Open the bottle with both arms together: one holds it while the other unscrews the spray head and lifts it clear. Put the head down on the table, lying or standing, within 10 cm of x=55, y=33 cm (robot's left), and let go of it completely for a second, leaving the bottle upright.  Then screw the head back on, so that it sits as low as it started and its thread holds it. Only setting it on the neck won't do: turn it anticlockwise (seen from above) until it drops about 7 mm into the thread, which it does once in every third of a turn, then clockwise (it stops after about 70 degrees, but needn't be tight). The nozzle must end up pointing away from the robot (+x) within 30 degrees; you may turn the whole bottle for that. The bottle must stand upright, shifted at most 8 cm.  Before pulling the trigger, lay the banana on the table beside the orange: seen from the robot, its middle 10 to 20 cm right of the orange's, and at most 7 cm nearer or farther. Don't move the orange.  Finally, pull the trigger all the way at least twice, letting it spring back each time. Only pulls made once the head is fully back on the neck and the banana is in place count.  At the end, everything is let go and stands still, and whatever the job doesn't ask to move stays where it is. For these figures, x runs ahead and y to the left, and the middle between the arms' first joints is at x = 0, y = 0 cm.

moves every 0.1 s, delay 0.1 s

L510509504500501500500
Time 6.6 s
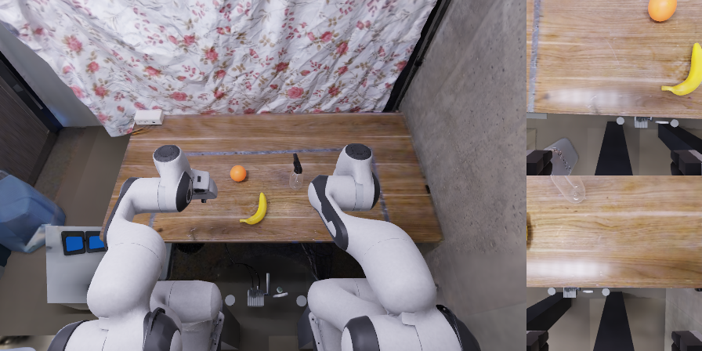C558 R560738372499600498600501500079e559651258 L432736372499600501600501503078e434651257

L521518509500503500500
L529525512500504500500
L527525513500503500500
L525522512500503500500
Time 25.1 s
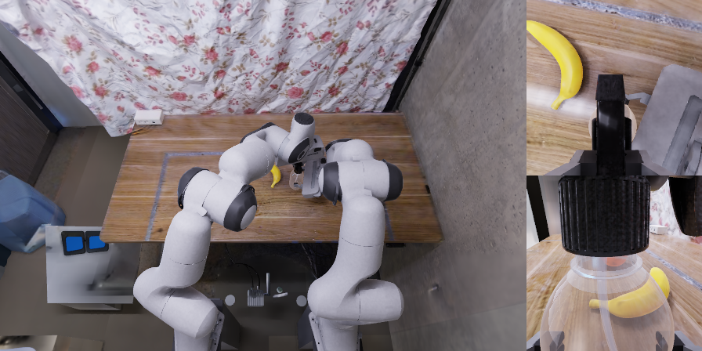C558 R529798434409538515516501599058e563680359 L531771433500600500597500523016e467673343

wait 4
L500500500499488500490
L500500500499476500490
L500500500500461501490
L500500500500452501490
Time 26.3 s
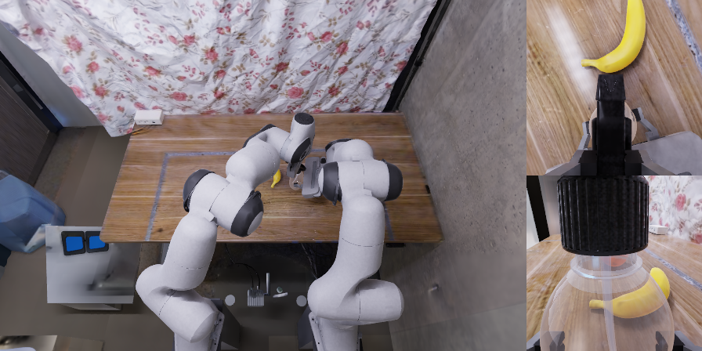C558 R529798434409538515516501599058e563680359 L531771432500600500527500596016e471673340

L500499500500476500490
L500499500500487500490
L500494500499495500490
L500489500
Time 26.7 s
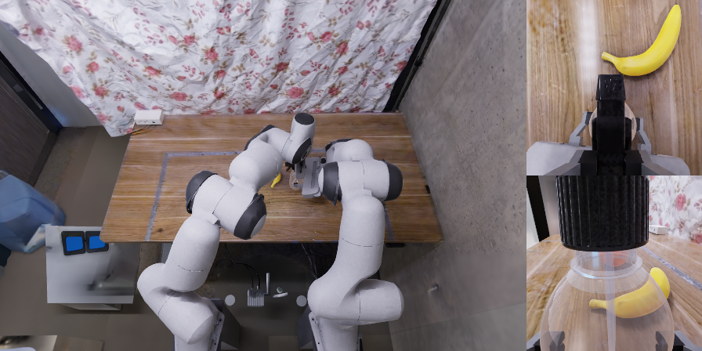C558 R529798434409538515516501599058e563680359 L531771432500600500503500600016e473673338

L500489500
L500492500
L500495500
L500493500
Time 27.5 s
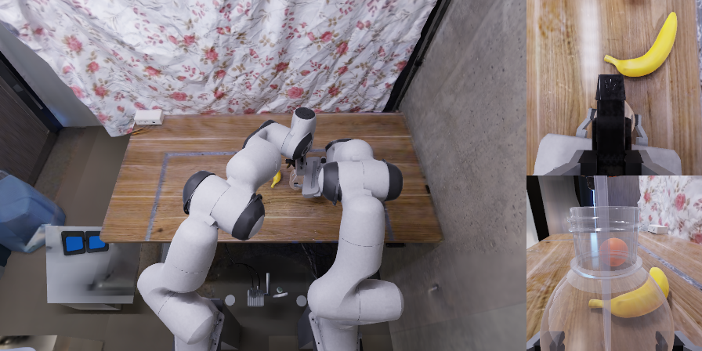C558 R530798434409538515517501599058e563680359 L531764432500600500503500600016e472671337

hold
hold
hold
L485498501
L470497499500501500490
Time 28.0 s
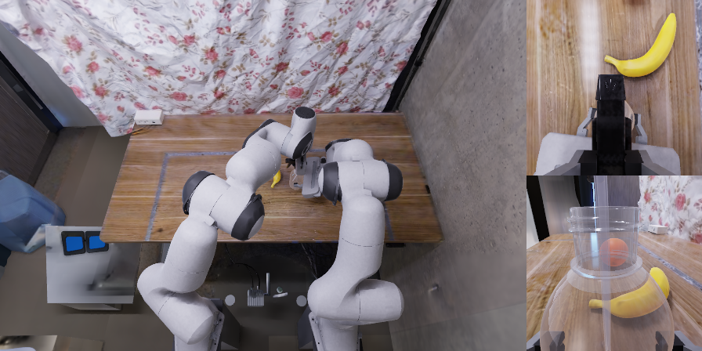C558 R529798434409538515517501599058e563680359 L531764432500600499503501600016e471670337

L474497498
L476498497
L476501497501502500490
L463502498
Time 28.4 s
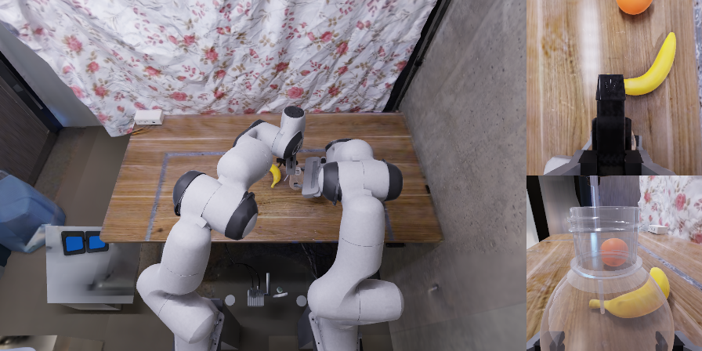C558 R529798434409538515516501599058e563680359 L519763432499600499505501600016e466666335

L474499499
L478501497500502500490
L476505497
L462506498
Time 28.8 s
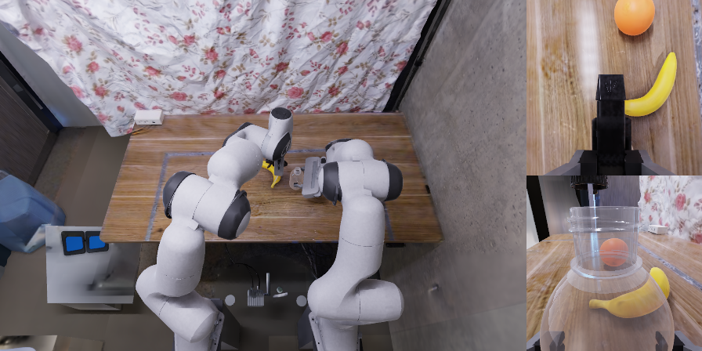C558 R529798434409538515516501599058e563680359 L509764431499600500506501600016e463663333

L473502499500501499490
L480504497
L478508497500502500490
L464512498
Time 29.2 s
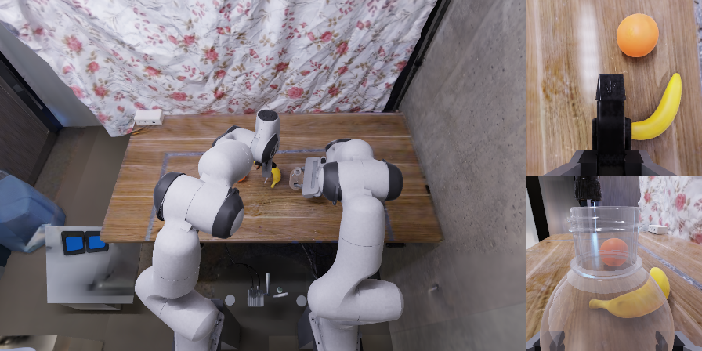C558 R529798434409538515516501599058e563680359 L498766430499600499508501600016e459660332

L474506499
L480505498501502499490
L478508497
L464513497500502499490
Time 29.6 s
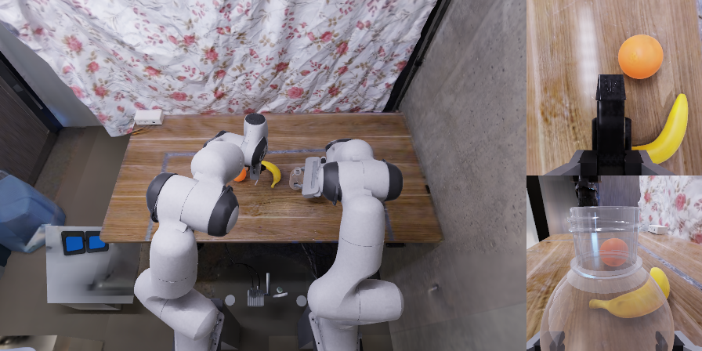C558 R529798434409538515516501599058e563680359 L487769430499600499510501600016e455659332

L475507498
L481505499
L478507498501501500490
L463513498
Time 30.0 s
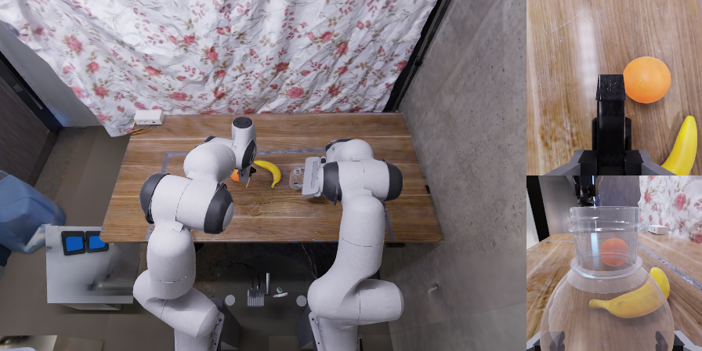C558 R529798434409538515516501599058e563680359 L474773429499600499512501599016e452658332

L475508499501501500490
L481506498500502499490
L478507498
L463512497500502500490
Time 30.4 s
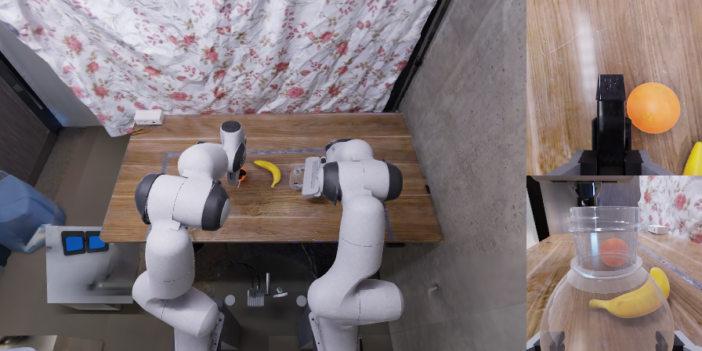C558 R529798434409538515516501599058e563680359 L465777429499600499513501599016e450658333

L475508499
L483507499
L478509499
L463513499500501500490
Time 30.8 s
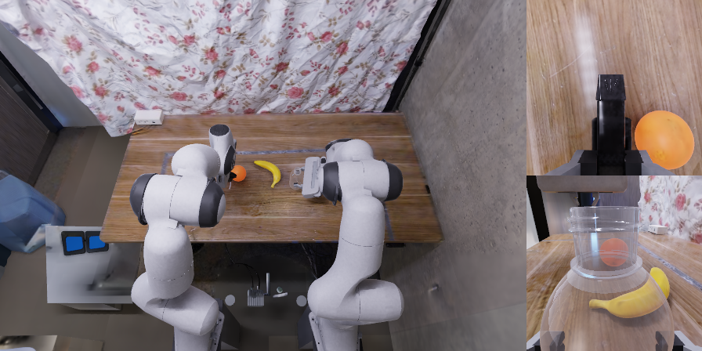C558 R529798434409538515516501599058e563680359 L454780428498600499515501599016e447658334

L475509499
L482507500501502499490
L478509499
L463513498501501499490
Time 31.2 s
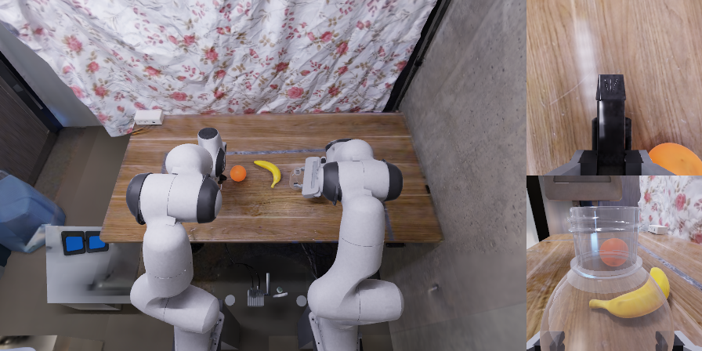C558 R529798434409538515516501599058e563680359 L441784427499600500517501599016e444659336

L475509499
L484511500500502500490
L485516500
L475521500500502500490
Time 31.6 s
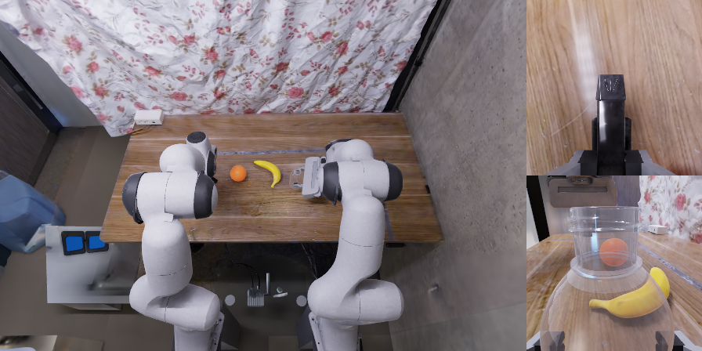C558 R529798434409538515516501599058e563680359 L431790426498600499519501598016e441661339

L481514501
L495512501
L500513502
L498516501
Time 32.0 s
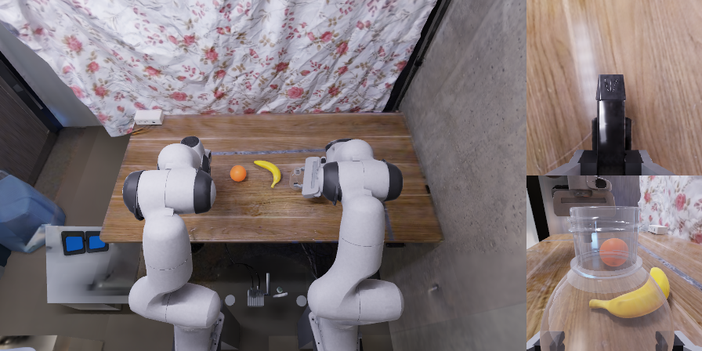C558 R529798434409538515516501599058e563680359 L426795426498600499520501598016e440664343

L497513501
L499508501
L499507502501501500490
L499508502
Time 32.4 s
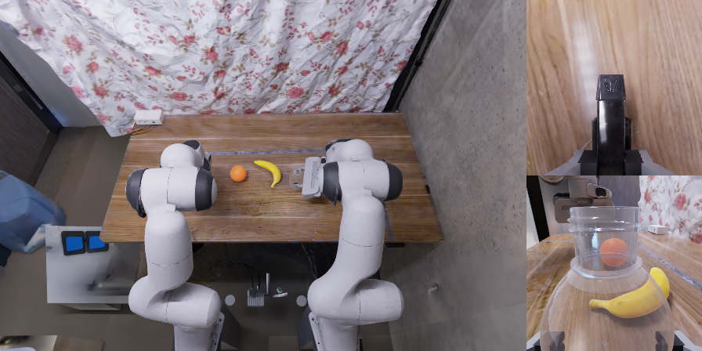C558 R529798434409538515516501599058e563680359 L425800426498600500520501598016e440667346

L498508501
L499507501
L499504501
L500502501
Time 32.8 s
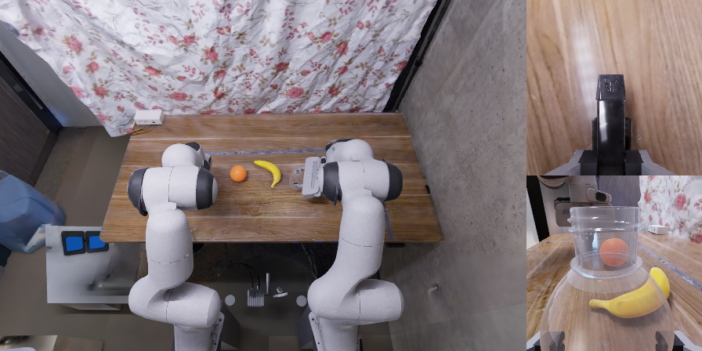C558 R529798434409538515516501599058e563680359 L425802426498600500521501598016e440668347

hold
hold
hold
hold
L500500501500501500540
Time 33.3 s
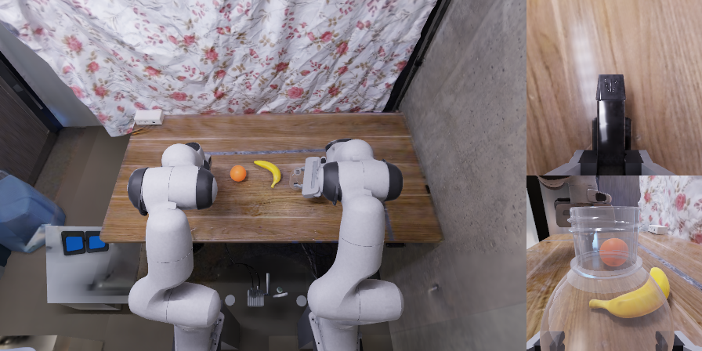C558 R529798434409538515516501599058e563680359 L425803426498600500521500598016e439668347

L500500500500501500540
L500500500500500500540
L500501500500500500530
L501500500500500500511
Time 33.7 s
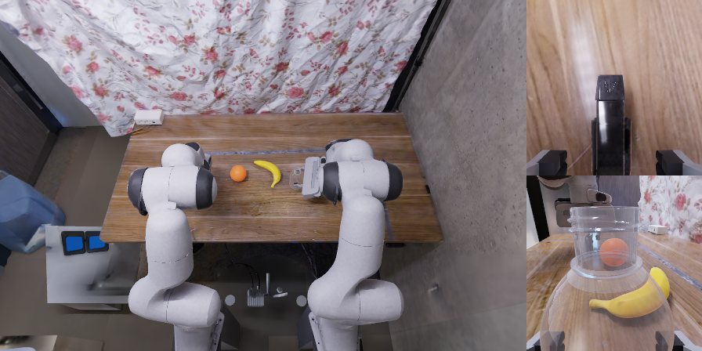C558 R529798434409538515516501599058e563680359 L424803426498600500521500598061e439668347

L501500500500500500507
hold
hold
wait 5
L499500499500500500460
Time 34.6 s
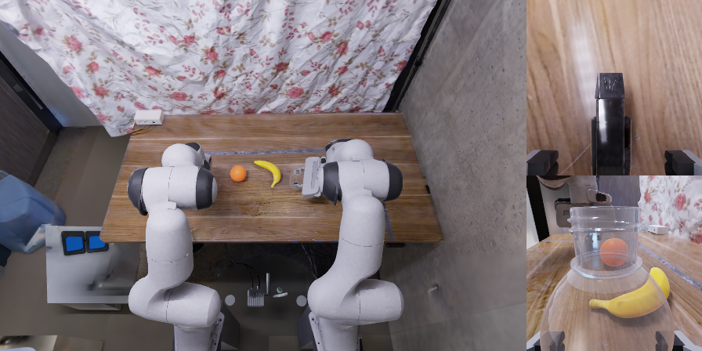C558 R529798434409538515516501599058e563680359 L425803426498600500521500598070e439668347

L499500499500500500460
L500500499500500500460
L500500499500500500467
L500500500500500500485
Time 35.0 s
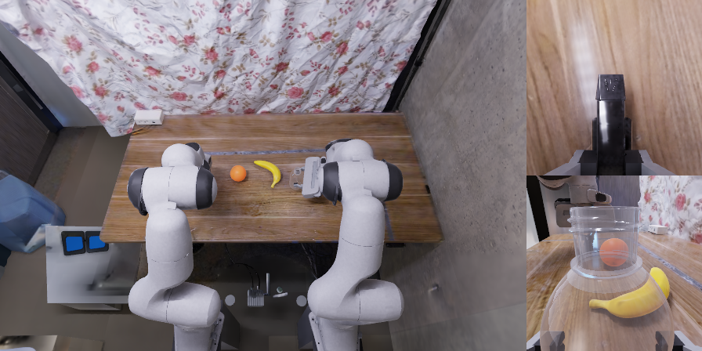C558 R529798434409538515516501599058e563680359 L425803426498600500521500598016e439668347

L500500500500500500485
L500500500500500500485
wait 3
L502485500
L504470500500501500490
L519458500499502500490
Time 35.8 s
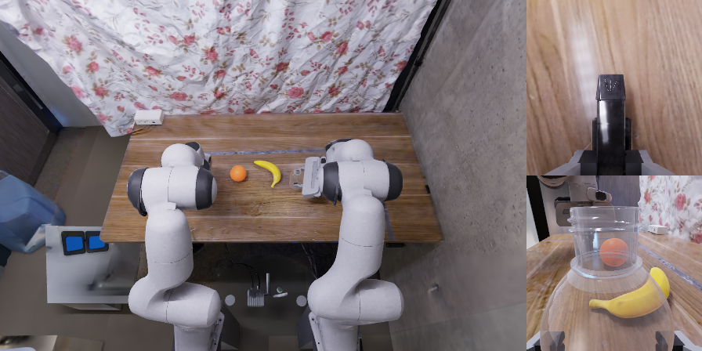C558 R529798434409538515516501599058e563680359 L425800427498600501522500598016e440667346

L532459500499503500490
L539474501
L535486501499501500490
L530491501499501500490
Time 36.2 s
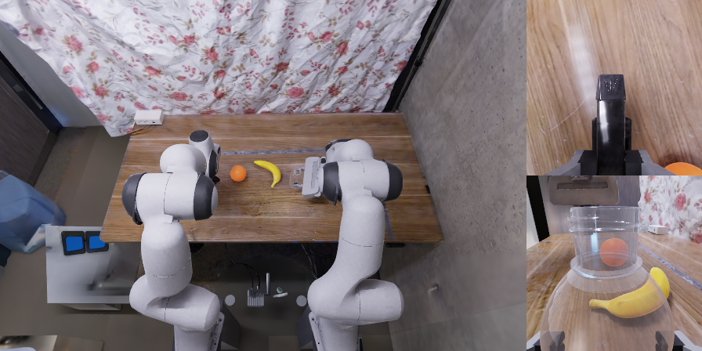C558 R529798434409538515516501599058e563680359 L438785427499600500525500597016e442660337

L520493502
L522491502500501500490
L524491501
L535488502500502500490
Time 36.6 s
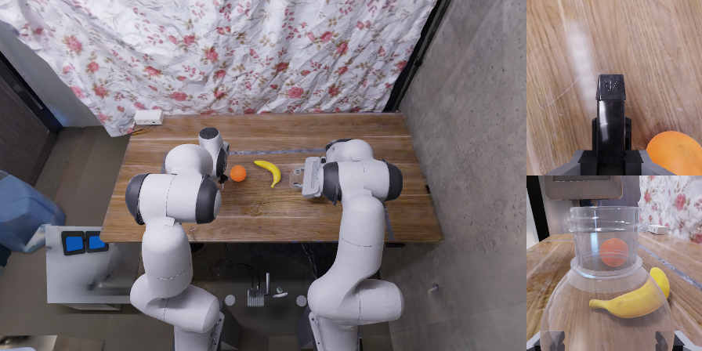C558 R529798434409538515516501599058e563680359 L448782428499600500526500596016e445659335

L525491501
L520493501
L522492502499501501490
L536487503
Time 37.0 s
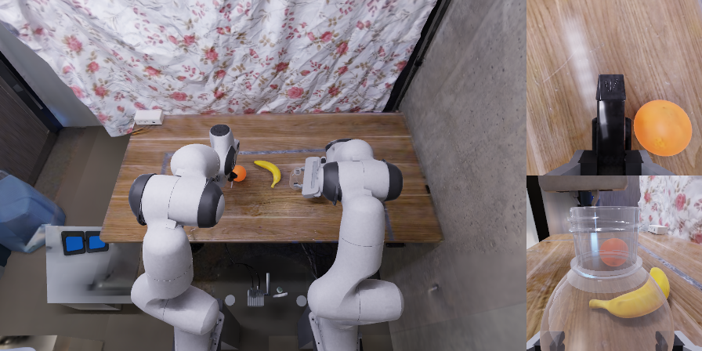C558 R529798434409538515516501599058e563680359 L460778428499600501529500596016e448658333

L525491502
L519493502500501500490
L522492501
L537487502
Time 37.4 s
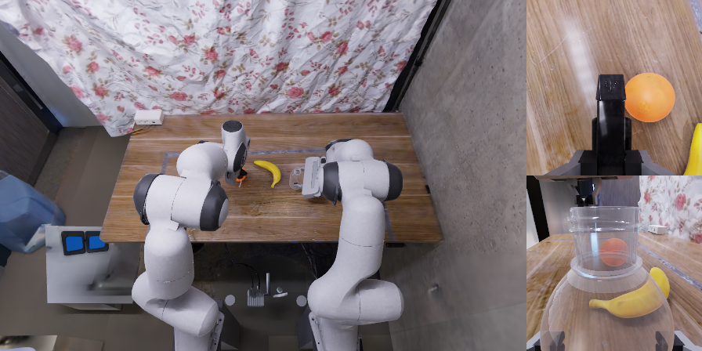C558 R529798434409538515516501599058e563680359 L469775429499600500530500595016e450658332

L525491501499501500490
L519493503
L522493503499501500490
L537488503
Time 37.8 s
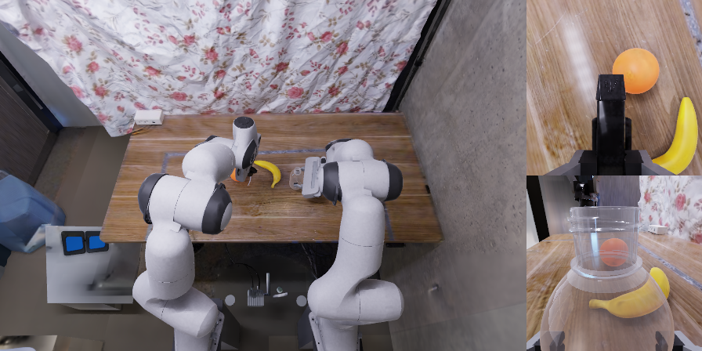C558 R529798434409538515516501599058e563680359 L482770430500600500532500595016e453658332

L526492502
L519494503500501501490
L523494503
L537489503500502500490
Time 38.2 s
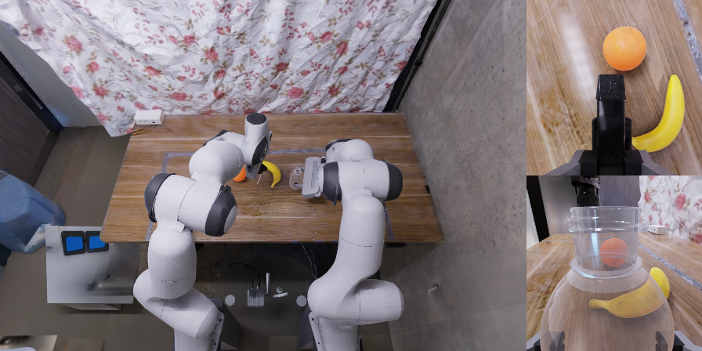C558 R529798434409538515516501599058e563680359 L491767430500600500533500595016e455659332

L525493502
L519496503499501500490
L524496503
L539493503500502500490
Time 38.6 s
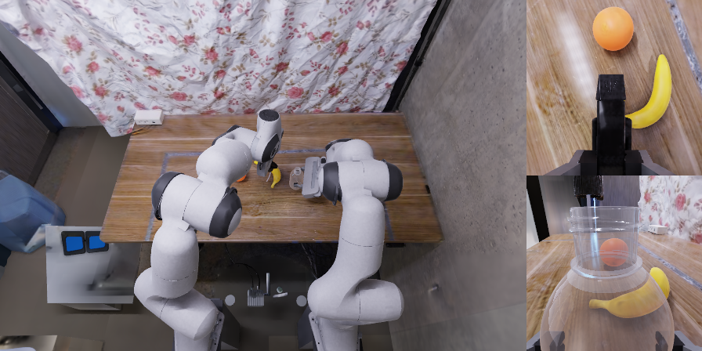C558 R529798434409538515516501599058e563680359 L504763431501600500535500594016e459661333

L527496502
L521500503
L523501504499501501490
L534500503
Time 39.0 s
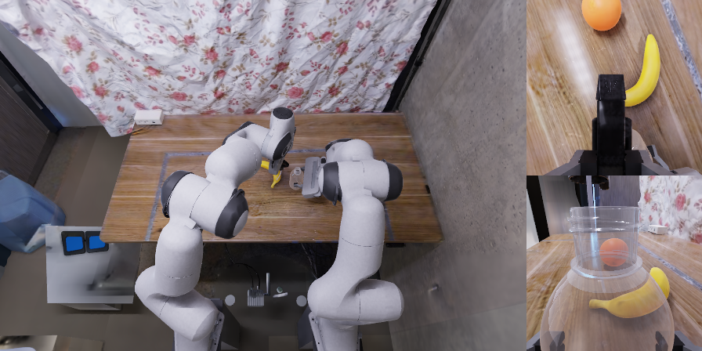C558 R529798434409538515516501599058e563680359 L515762431500600500537500593016e463664334

L527501502
L516504503500501500490
L511506503
L514508502
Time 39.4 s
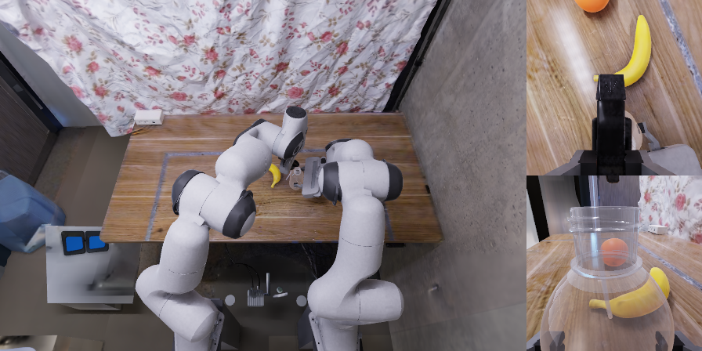C558 R529798434409538515516501599058e563680359 L524763432500600500538500593016e467667336

L512507502
L508504502
L507503501
L507503501
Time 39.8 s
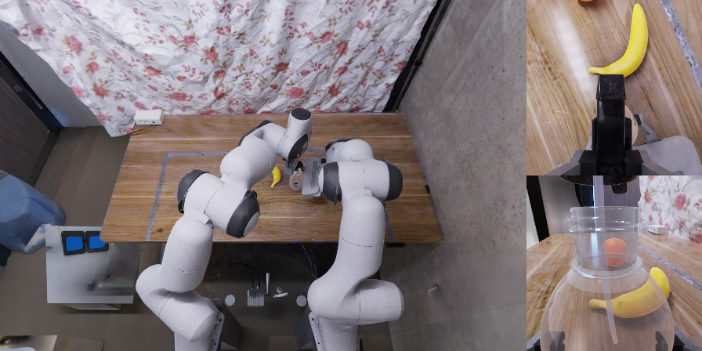C558 R529798434409538515516501599058e563680359 L528765432500600500538500592016e469670338

L508504501
L507504501
L505503501
L502502500
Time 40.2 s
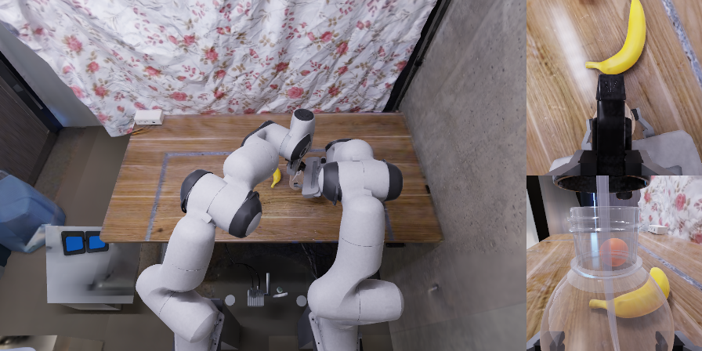C558 R529798434409538515516501599058e563680359 L531766432500600500538500592016e470671339

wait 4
L501502500
L501506500
L501509500500499500490
L501510501500497500490
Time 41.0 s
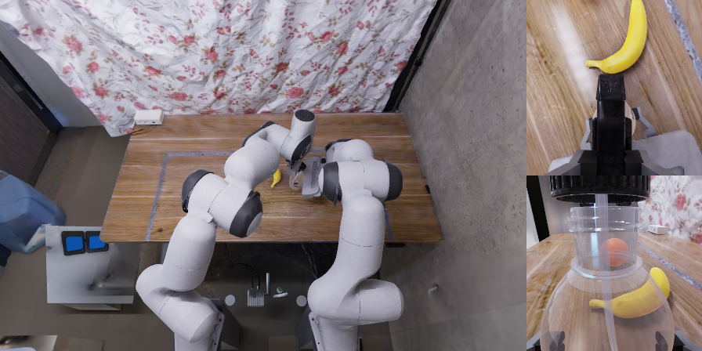C558 R529798434409538515516501599058e563680359 L531768432500600500538500593016e471672339

L501508500500492500490
L501504500500489500490
L501504500500487500490
L501505500500484500490
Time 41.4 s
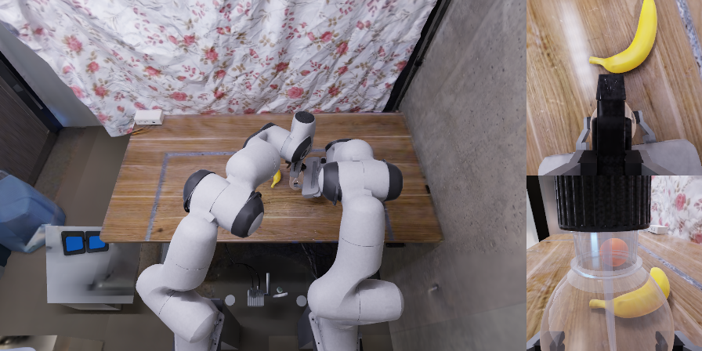C558 R529798434409538515517501599058e563680359 L531770432500600500526500597016e471673339

L501505500500483500490
L501504500500484500490
L501502500500491500490
L500502499
